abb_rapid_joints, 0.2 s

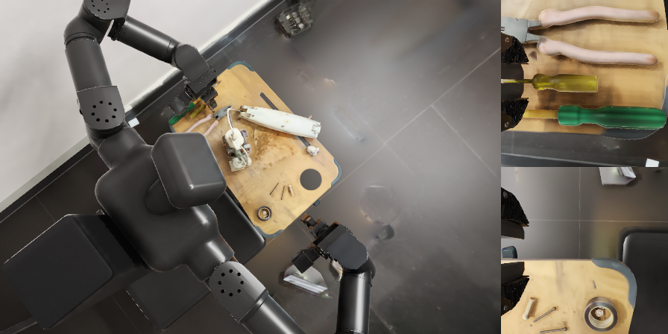R joints -86 -85 110 -119 47 -47 39, 264 -299 109, 0 20 -98, -4 98 20, 25. L joints -75 69 -111 -116 -45 -26 -56, 276 270 34, 0 0 -100, -4 100 0, 4. Camera 126 -145 1460, 8 9 -99, 77 -64 0
T_ROB_R: MoveAbsJ [-86.3,-84.9,110.2,-118.6,46.9,-47.1,38.6], vmax, fine, tool0;
T_ROB_R: g_MoveTo 24.7;
T_ROB_L: MoveAbsJ [-74.5,69.5,-110.5,-115.9,-45.2,-26.4,-55.8], vmax, fine, tool0;
T_ROB_L: g_MoveTo 3.9;

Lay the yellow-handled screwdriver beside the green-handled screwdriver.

T_ROB_L: MoveAbsJ [-73.8,68.7,-110.8,-115.1,-45.7,-25.8,-55.0], vmax, fine, tool0;
T_ROB_L: g_MoveTo 0.0;
